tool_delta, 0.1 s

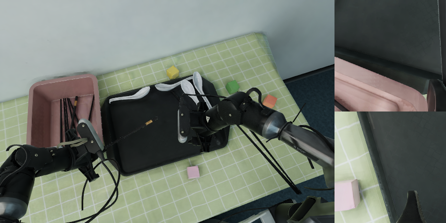R 76 654 204, -34 94 4, -2 -5 100, 49. L -188 628 142, 42 84 34, 52 8 -85, 5. Camera 758, 0 92 39, 100 0 0

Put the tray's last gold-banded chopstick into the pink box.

R476507504492498526501 L480478492511498478495
